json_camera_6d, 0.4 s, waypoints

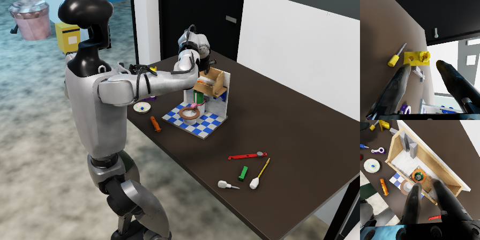R 81 -171 1176, 11 41 91, 95 -30 2, 17. L -169 -214 1468, 64 -26 73, 29 -79 -54, 51. Camera 783, 0 -80 -60
{"right": {"position": [0.081, -0.171, 1.176], "rotation": [-0.285, -0.862, 0.419, 0.953, -0.303, 0.024], "gripper": 0.017}, "left": {"position": [-0.169, -0.214, 1.468], "rotation": [-0.713, -0.554, 0.429, 0.293, -0.792, -0.535], "gripper": 0.051}}

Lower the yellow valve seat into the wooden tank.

{"right": {"position": [0.081, -0.171, 1.176], "rotation": [-0.283, -0.862, 0.421, 0.953, -0.302, 0.023], "gripper": 0.017}, "left": {"position": [-0.139, -0.231, 1.499], "rotation": [-0.722, -0.566, 0.398, 0.306, -0.777, -0.549], "gripper": 0.052}}
